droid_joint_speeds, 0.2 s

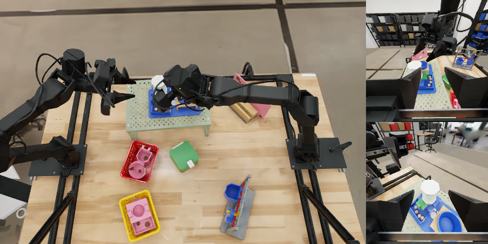R joints -11 114 107 -28 28 19, 188 67 276, 61 61 -51, 71 -71 0, 72. L joints 52 58 48 -14 51 18, 155 176 298, 0 -96 -26, -100 0 1, 48. Camera -308 7 1020, 43 0 -90, -2 -100 -2

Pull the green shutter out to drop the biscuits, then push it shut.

[0.01, -0.09, 0.08, -0.18, 0.00, 0.00, 0.08, 0.00, 0.00, 0.00, 0.00, 0.00, 0.00, 0.39]
